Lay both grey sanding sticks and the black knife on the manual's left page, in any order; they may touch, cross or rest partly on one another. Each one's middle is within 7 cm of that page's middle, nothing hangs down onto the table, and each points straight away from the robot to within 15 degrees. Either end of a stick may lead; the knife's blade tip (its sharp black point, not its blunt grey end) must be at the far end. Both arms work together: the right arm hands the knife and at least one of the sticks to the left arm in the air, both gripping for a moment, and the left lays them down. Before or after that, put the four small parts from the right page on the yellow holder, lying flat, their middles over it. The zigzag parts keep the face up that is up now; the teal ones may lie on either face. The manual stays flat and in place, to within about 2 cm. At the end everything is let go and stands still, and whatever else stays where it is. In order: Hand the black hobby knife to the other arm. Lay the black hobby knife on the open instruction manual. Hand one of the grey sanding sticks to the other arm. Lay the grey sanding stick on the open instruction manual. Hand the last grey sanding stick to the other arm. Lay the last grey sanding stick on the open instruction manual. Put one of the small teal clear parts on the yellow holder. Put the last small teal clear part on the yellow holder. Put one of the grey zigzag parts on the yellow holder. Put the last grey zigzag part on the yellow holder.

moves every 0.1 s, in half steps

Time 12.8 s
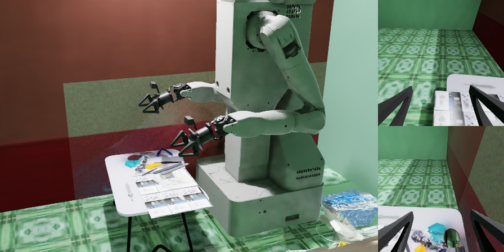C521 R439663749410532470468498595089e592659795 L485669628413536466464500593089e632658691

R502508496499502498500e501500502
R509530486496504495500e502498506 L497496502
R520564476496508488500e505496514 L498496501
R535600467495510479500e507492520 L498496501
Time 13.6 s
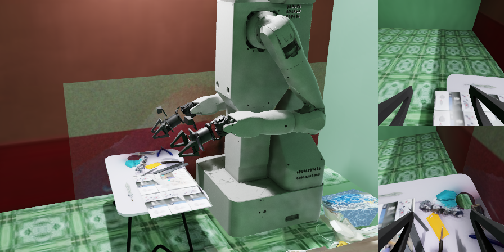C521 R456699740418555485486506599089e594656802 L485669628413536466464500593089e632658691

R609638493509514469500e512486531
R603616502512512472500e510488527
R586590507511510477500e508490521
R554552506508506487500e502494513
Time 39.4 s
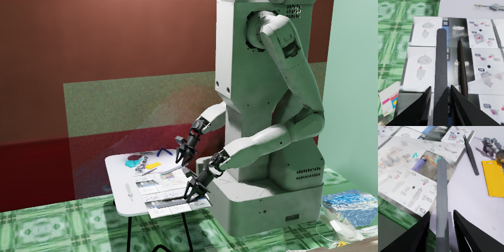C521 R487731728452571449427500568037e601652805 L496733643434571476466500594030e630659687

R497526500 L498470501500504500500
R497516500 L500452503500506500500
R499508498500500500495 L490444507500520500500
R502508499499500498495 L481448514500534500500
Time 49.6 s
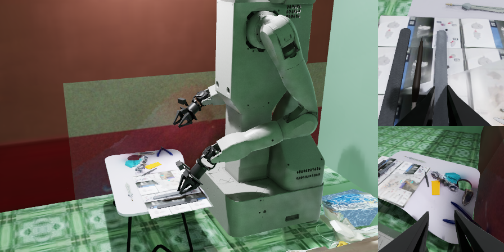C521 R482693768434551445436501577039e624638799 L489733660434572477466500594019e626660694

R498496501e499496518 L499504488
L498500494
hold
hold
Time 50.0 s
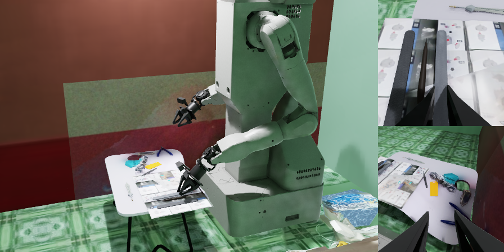C521 R482692768434550445436500577039e623638801 L489733658434571476466500594019e625660694

hold
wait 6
L500502500500500500514
L500500500500500500513
L500500500500500500508
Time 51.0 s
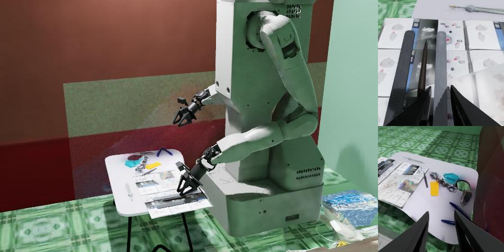C521 R482692768434550445436500577039e623637801 L489733658434571476466500594030e625660693

hold
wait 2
L500496500
L500492500
L500474503500502500500
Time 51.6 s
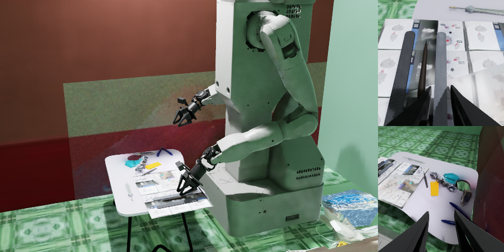C521 R482692768434550445436500577039e623637801 L488732658434571476466500594030e626660693

L500458503500504500500
L497456510499520496500e520500449
L501468514500534490500e519502414
L499480513497550485500
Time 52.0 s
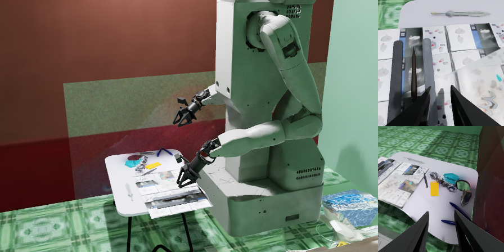C521 R482692768434550445436500577039e623637801 L488726664434574487479499598030e628660686

L492486503494556485500
L485488511495564484500e473498330
L486490518497570482500e455490315
L486492515493576480500e437480304
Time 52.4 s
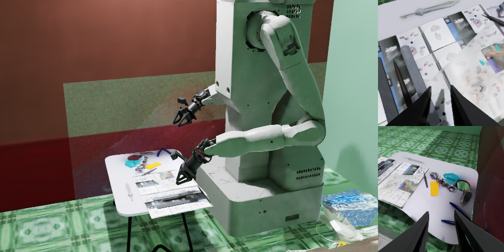C521 R482692768434550445436500577039e623637801 L486724669440579511517499599030e625660660

L487494512490582480500e416470296
L487496509485586479495e398460298
L487496507480590480495e379452306
L488496504478592479500e364446319
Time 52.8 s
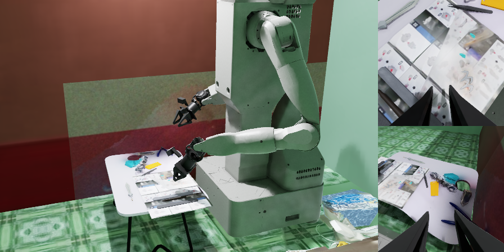C521 R482692768434550445436500577039e623637801 L484723675454584529552500585025e614657637

L488496504475598479500e349440333
L487496507473604480500e336436349
L487496507470610480500e325434365
L486496505467616482500e317432381
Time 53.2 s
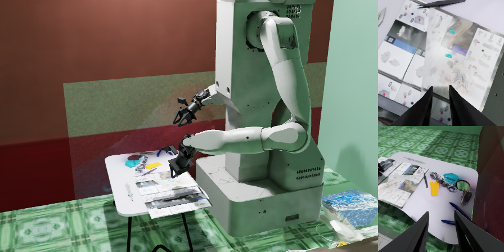C521 R482692768434550445436500577039e623637801 L483723680469588537577501564025e600653624

L486496505463622483500e310432398
L485498503458628486500e306432413
L484498502455634488500e303434430
L481498501451640491500e302434446
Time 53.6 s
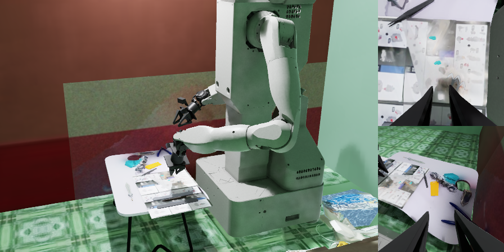C521 R482692768434550445436500577039e623637801 L482722686484591538595503532025e585649617

L480498500448644493500e304436462
L477498499446646497500e311440474
L474496502445646503500e320442487
L469494508447646509500e333448498
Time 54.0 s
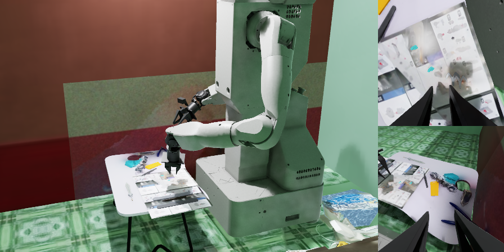C521 R482692768434550445436500577039e623637801 L482723689499595530599505486025e569645614

L464492509449642515500e348450504
L461492508453636517500e364454510
L459492512460626519500e382460514
L462496515469602518500e409470517
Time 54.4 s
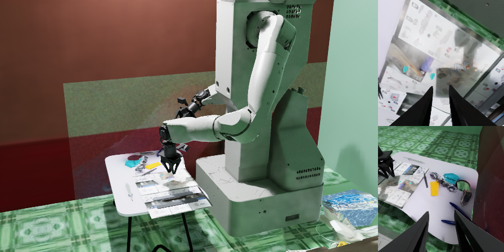C521 R482692768434550445436500577039e623637801 L479724691504600507568503427025e553640615

L464500519479574515500e434480518
L476504515493530507500
L490510510
L499520498
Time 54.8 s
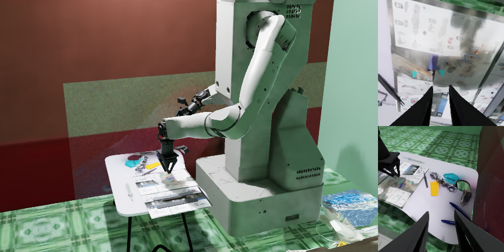C521 R482692768434550445436500577039e623637801 L475725693500600500549500413025e545638617

L501522502
L504516505
L505512506
L503506510
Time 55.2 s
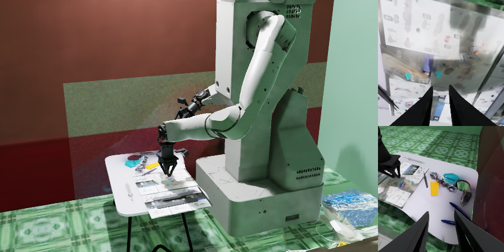C521 R482692768434550445436500577039e623637801 L475728692500600500550500413025e546639617

L501504509
L503504508
L503504508
L503502508
L503502508
L502502506
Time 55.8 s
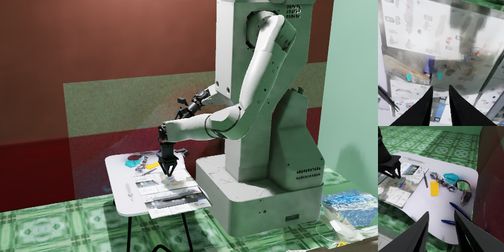C521 R482692768434550445436500577039e623637801 L475728693500600500550500413025e546639618

hold
hold
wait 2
L504510502500498500500
L507520503500496500500
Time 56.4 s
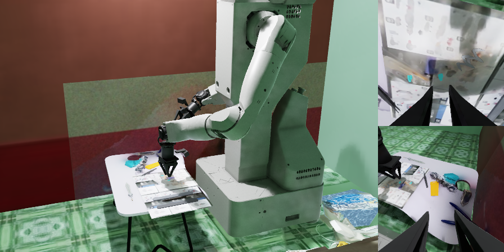C521 R482692768434550445436500577039e623637801 L475729693500600500550501413025e546639618

L510532503500494500500
L510538503
L507528503
L504516502
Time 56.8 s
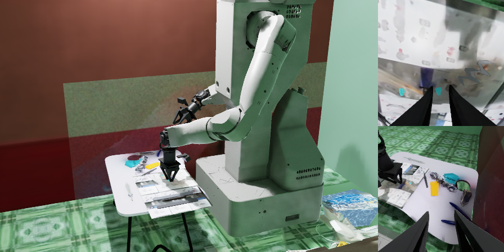C521 R482692768434550445436500577040e623637801 L477735693500600500551500414025e547641620

L498506501500498500495
L498504501500498500495
L498504501500498500490
L500502500500498500490
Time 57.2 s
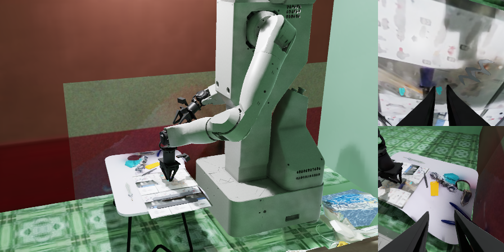C521 R482692768434550445436500577040e623637801 L477735694500600500552500415015e547641621

L501504502500500500491
L501504502500500500494
L501502502502500499495
L503502500502500499495
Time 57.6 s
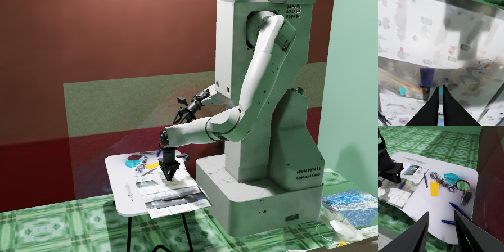C521 R482692768434550445436500577040e623637801 L477735694500600500552500415006e547642621

L500502500500500500495
L499490498500500500495
L502480499500500500505
L489462515500498500500
L476450535
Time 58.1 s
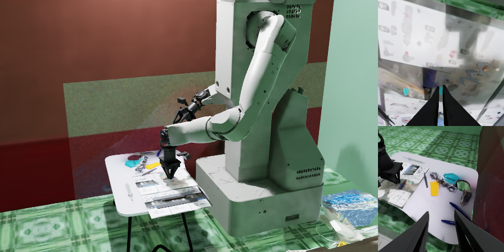C521 R482692768434550445436500577040e623637801 L477733695501600500553499415006e545642622

L449454559501494502500
L429456589502492503500
L423468608501492502500
L424474607500492500500
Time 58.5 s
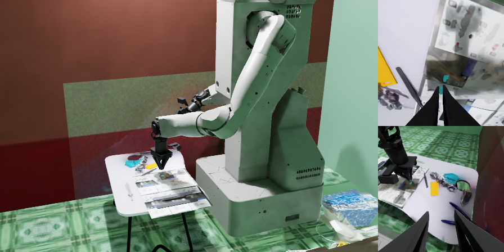C521 R482692768434550445436500577040e623637801 L465727711500600500558500418006e536643633

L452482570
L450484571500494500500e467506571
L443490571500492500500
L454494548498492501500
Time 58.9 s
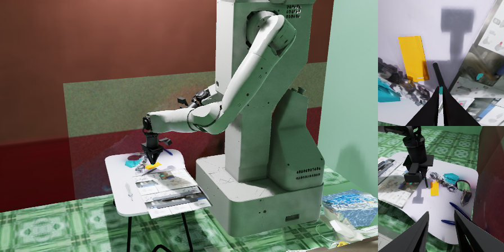C521 R482692768434550445436500577040e623637801 L455727723500600500562500422003e529644648

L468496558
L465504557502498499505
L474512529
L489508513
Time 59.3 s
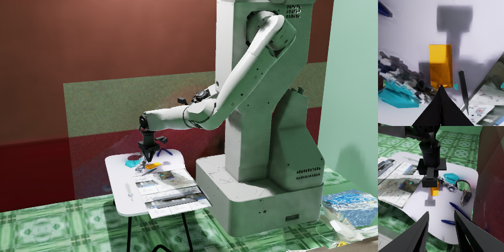C521 R482692768434550445436500577040e623637801 L450729732500600500563500423000e525644659

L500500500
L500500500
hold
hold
